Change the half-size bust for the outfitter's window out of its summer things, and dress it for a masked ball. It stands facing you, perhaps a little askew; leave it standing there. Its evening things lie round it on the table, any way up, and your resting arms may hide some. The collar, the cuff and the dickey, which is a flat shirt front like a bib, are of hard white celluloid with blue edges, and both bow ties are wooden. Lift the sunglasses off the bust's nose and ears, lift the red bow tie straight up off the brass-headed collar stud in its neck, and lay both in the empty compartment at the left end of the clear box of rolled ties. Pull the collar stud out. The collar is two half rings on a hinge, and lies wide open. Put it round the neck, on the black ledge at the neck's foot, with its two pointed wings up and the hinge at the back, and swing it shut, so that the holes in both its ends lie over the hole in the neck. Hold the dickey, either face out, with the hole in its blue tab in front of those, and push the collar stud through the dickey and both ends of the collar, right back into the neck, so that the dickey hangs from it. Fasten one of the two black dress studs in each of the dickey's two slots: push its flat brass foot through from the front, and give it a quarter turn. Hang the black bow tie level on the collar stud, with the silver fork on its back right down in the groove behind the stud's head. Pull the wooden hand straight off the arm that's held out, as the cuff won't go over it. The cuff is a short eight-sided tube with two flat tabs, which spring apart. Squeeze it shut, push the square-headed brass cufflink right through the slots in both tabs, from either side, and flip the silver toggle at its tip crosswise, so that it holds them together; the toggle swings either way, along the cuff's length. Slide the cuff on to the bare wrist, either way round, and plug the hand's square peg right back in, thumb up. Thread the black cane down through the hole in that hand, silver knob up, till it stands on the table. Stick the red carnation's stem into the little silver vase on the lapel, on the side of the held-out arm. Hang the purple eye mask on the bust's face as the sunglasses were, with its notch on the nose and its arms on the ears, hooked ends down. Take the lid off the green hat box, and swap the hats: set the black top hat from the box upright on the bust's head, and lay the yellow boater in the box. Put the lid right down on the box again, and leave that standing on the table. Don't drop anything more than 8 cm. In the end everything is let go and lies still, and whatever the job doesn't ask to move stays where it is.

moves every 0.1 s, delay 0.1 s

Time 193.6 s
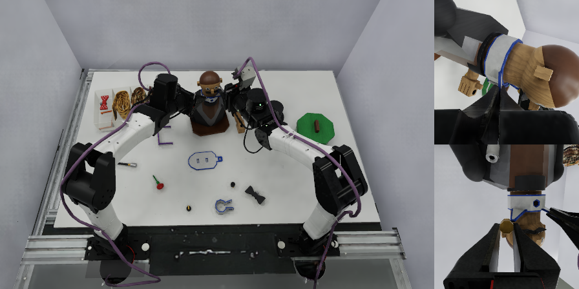C560 R512682408453512587412499452017 L494689405545548575527412540003

R520519496495506495490 L499507501
R519521499495506495490 L499507501
R519520501495507495490 L500507501
R519521502495507494490 L500507501
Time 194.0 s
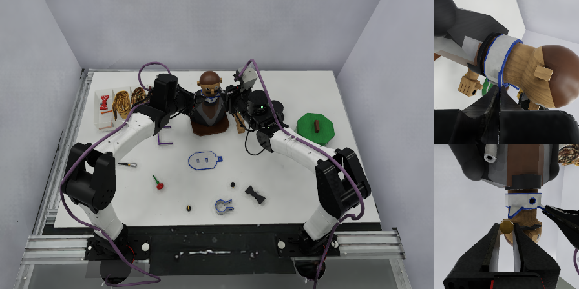C560 R512682406452511587413499451017 L494689405545548575527412540003

R519521502495507494490 L500506501
R520521502495507494490 L500507501
R519519502496506494490 L500506501
R515515502497505495490 L499505501
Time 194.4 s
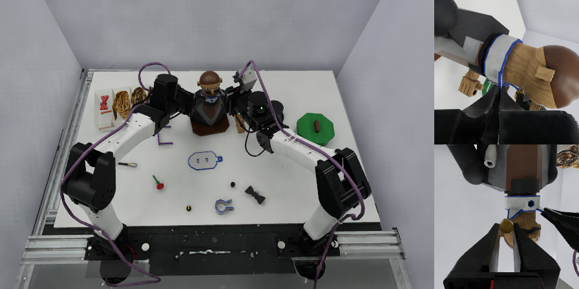C560 R513684405452513587413499452017 L494690405545548575527412540003

R512510503498504496490 L499501501
R510506504499503497490 L500501501
R506503503500502498490
R502501502
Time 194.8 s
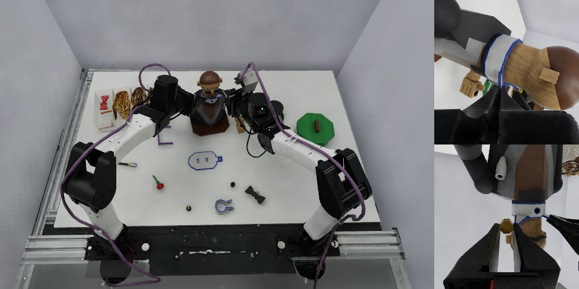C560 R516687405456517588411500455017 L495690405545548575527412539003

hold
hold
hold
R498500500
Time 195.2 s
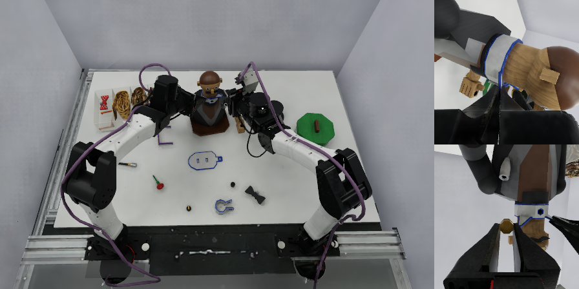C560 R517687406456517588410501456017 L495690405546547575527412539003

R498499500
hold
R498499500
hold
hold
L499501500500500500514
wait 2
L500498499500500500494
L500496499500500499493
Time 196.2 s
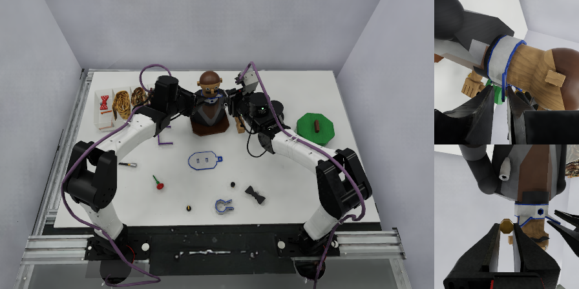C560 R517687406456517588410501456017 L495692405545548575527412540014

L500496499500500499494
L499497499
L500498499
L500498498
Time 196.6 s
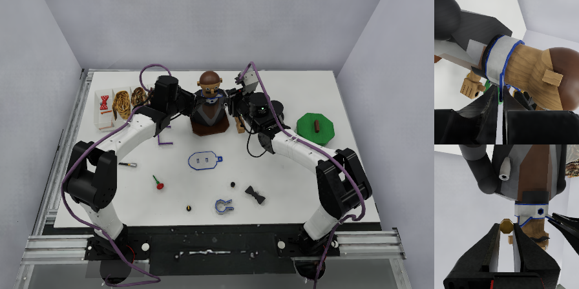C560 R517687406456517588410501456017 L495691405546547575527412539007

L500498498
L499498499
L499498499499499500514
L499498499499499500514
L498496496500500500510
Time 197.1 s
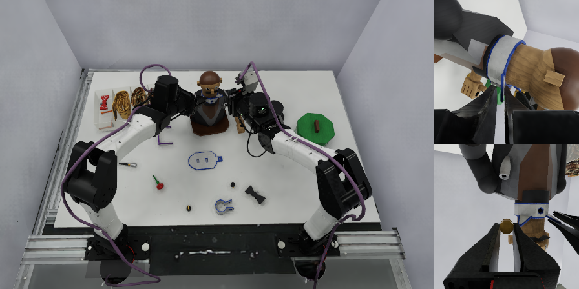C560 R516687406456517588410501456017 L495692405545549575528413540014

L496490496
L494488493
L494487490
L492486488
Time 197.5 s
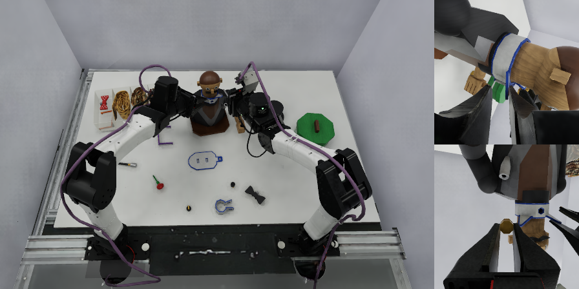C560 R516687406456517588410501456017 L494692403545550574528414542020

L491485488
L491487491
L490485489503500499500
L487484486503499499500
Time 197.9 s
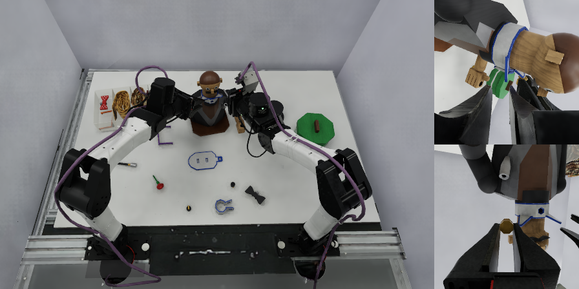C560 R516687406456517588410501456017 L492689399545550574528413542020

L488487489
L491488494503499499500
L494492501503499499500
L496498503
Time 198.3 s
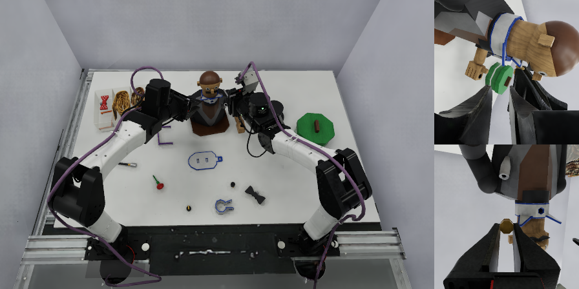C560 R516687406456517588410501456017 L490686396545549574527413541020

L496498503
L496497503
L497497503
L499496503
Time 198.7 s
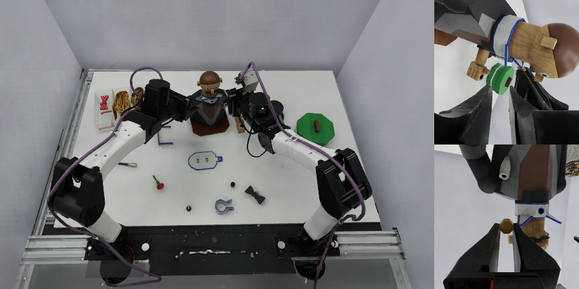C560 R516687406456517588410501456017 L490687396545550574528413542020

L500494502503501499500
L501494502503501499500
L501494501
L501496500
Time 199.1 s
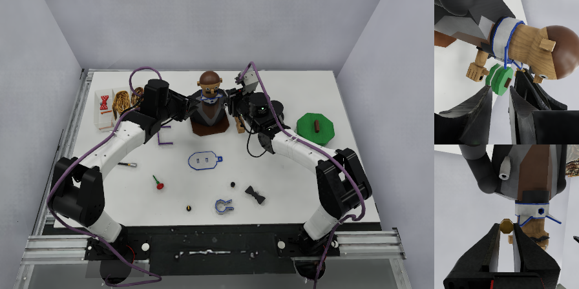C560 R516687406456517588410501456017 L489686396545549575527413541020

L501498500
hold
hold
hold
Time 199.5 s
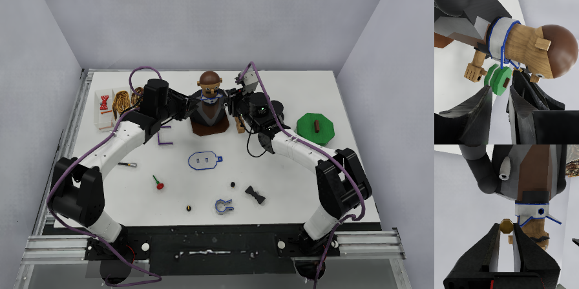C560 R516687406456517588410501456017 L489686397546548575527412540020

hold
R505503498498501499490 L499501497500502502500
R511505497496501497490 L498502495500503503500
R519509492493502495490 L495504491500506505500
R528512488490502493490 L493507488500508507500
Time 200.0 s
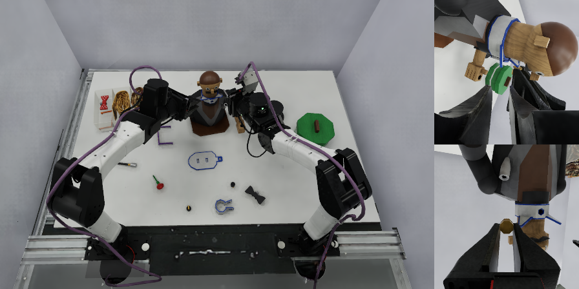C560 R517687406457518588410501456017 L489685396547547575529412538020

R539511482487503492490 L490511485499512510500
R545509476486503491490 L489513481498514512500
R543510474486502491490 L490515480498515512500
R543515471484501490490 L490514478498516512500
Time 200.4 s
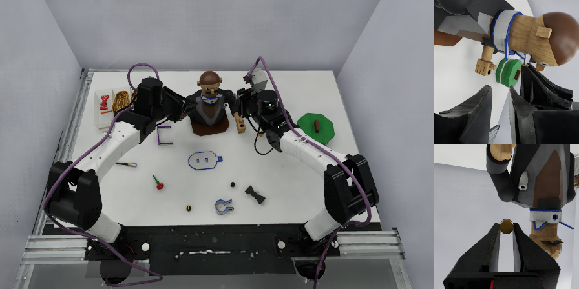C560 R527688404463528589408502461017 L487686393550549572538413532020

R544520471483501490490 L491512476498518512500
R544522470482501490490 L490512476498518512500
R546519470483501490490 L491513475498519513500
R545517469483501490490 L492511474499520513500
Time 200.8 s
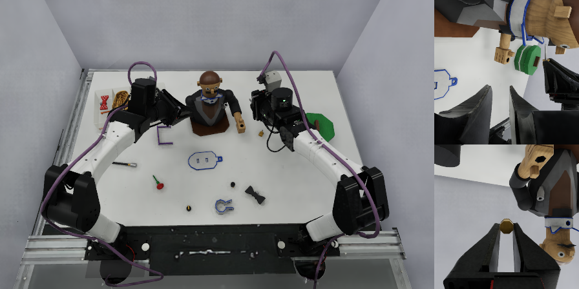C560 R540690399469540586407505464017 L483689388554554564552418525020

R539514471485500492490 L494508477500519511500
R534511474487500493490 L495506478501521512500
R528506477489499494490 L495505478502523513500
R518501482492498496490 L498505479502526514509
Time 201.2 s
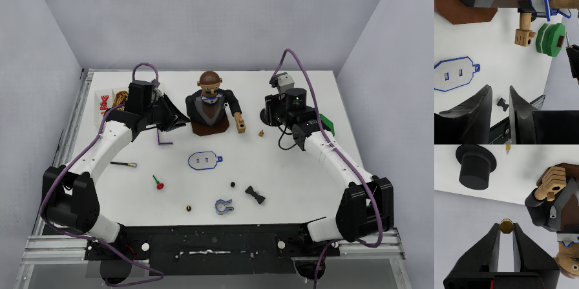C560 R553694394476553581406508467017 L481693382558560555565425514020

R510497487495498498490 L500508480501527515509
R502493491498497499490 L501513482500527515515
R500491493 L502520482498527516509
R500491494 L502524481497526517515
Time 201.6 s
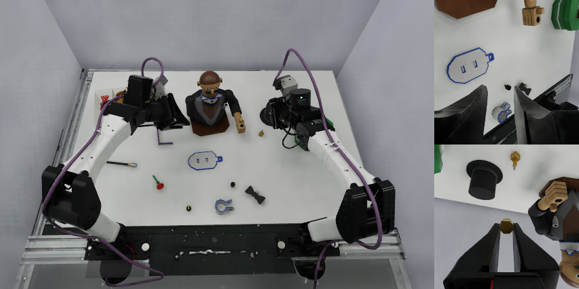C560 R556696392478558578406509467017 L480692379561565545575434493033

R500490494 L503524480497526517509
R500491495 L505522480497526516514
R501494497 L506522480497526516509
R501498499 L505523481497526517515
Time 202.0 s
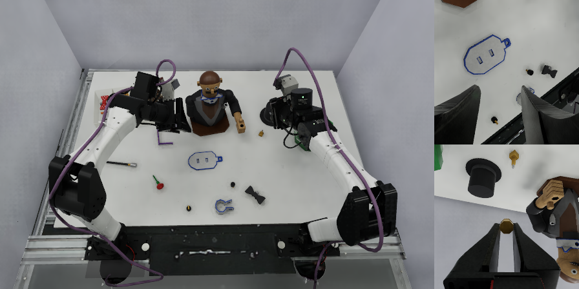C560 R556694390476558578407509465017 L480696376560573533580446474049

R501502500 L504524482498526518509
R500503500 L503524482498525519514
R500502501 L503524483498524519509
R500502501 L502524484498523518515
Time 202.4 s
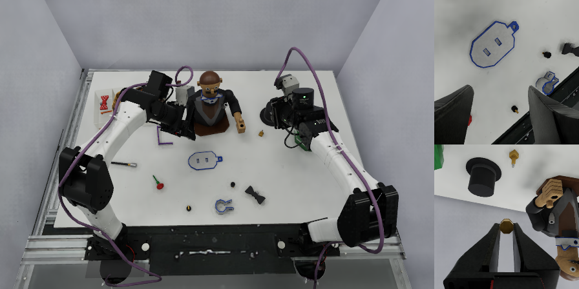C560 R556693390476558578407509465017 L482700372556580521578459453065

R500502501 L502524486498522518509
R500502501 L502524487498522518514
L502523488498521518509
R500502501 L503523488498522519513
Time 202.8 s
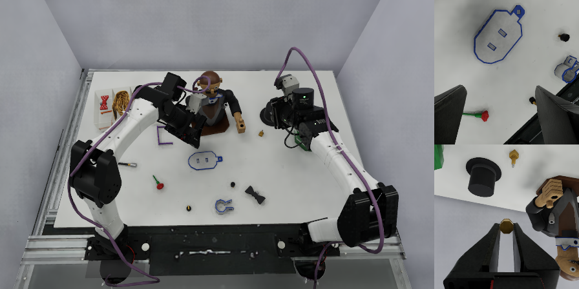C560 R556693390476558578407509465017 L485705370548587513571471435081

L503524487498522519508
L507527488498523520505
L509530488498524521500
L512532491499524522500
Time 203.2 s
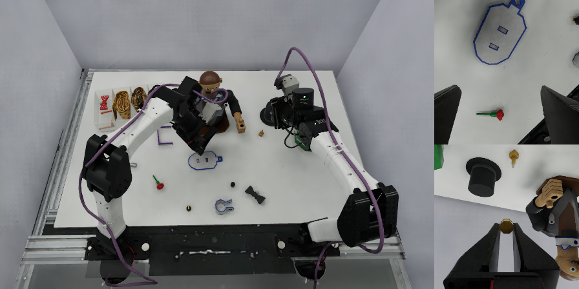C560 R556693390476558578407509465017 L488709369539592508560481422091

L513532493499524522500
L513530495499524522500
L511527497499522521500
L506522496498517518500
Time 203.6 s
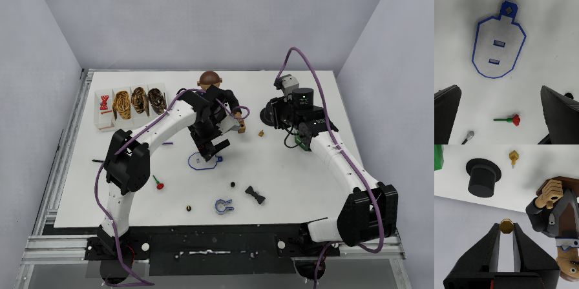C560 R556694390476558578407508465017 L496718369524597503539493408091

L501520495498515517500
L498517494497513516500
L499515494498512516500
L499515493497511515500
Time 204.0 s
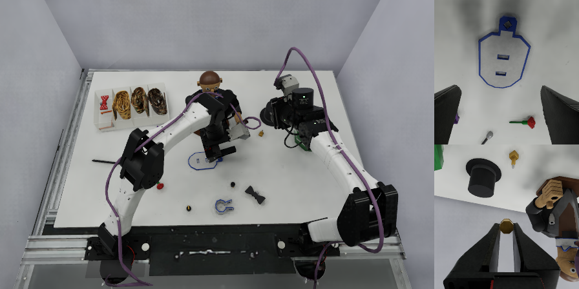C560 R556694390476558578407508465017 L501722371515599504525500403091

L497514490496509514500
L495512491496507512500
L495512492496506511500
L496512493497505511500
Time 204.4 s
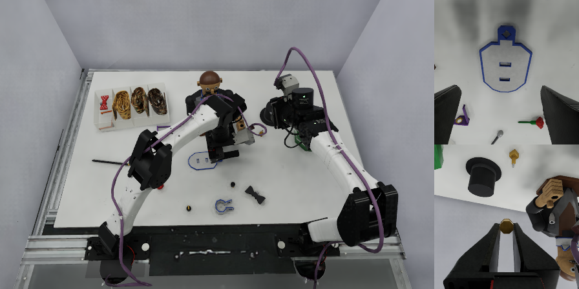C560 R556694390476558578407509465017 L503724372510599504516502401091

L497512492497505511500
L496512490496503510500
L494510489495502509500
L492508490495501508500
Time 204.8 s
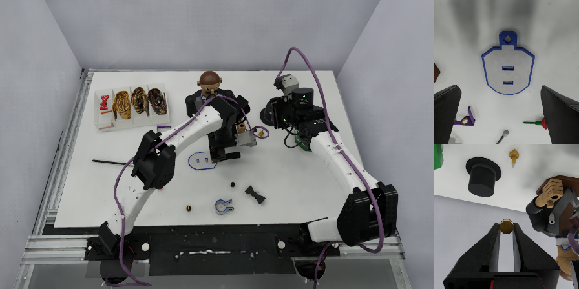C560 R556694390476558578407509465017 L504725372507600505512504401091

L492507491495500508500
L492508491495500508500
L492508491496500508500
L491508490496500507500
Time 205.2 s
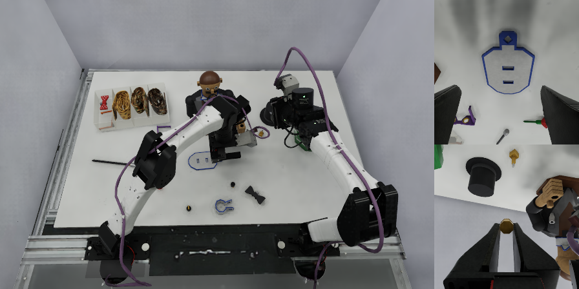C560 R556694390476558578407509465017 L505725372506600505512504401091

L492505491496500506500
L495502493497500503500
L496501496
hold
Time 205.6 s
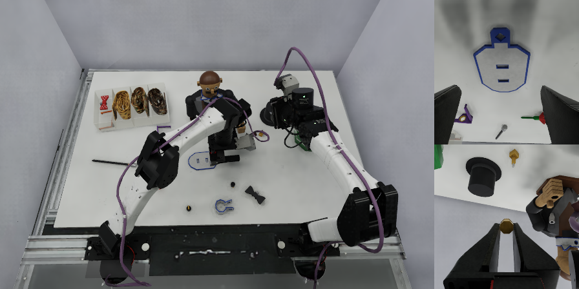C560 R556694390476558578407509465017 L503727370501600501511501401091

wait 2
L501503502
L502507502501499499500
L502514503
L502520502
L502517503
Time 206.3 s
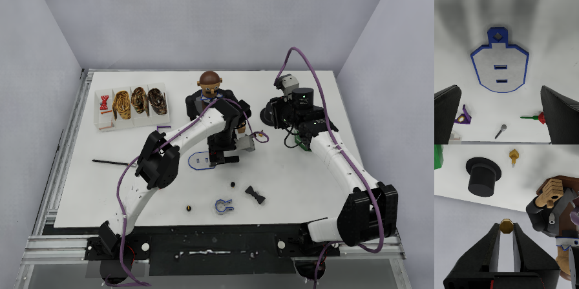C560 R556694390476558578407509465017 L502729370500600500511500401091

L503517504
L503517504
L502518503
L502517503
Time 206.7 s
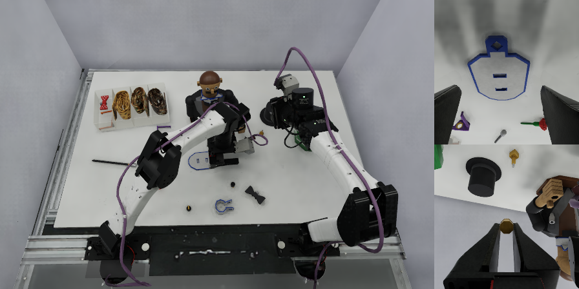C560 R556694390476558578407509465017 L502732369499600500511500401091

L503515503
L503515503
L502515502
L502512502
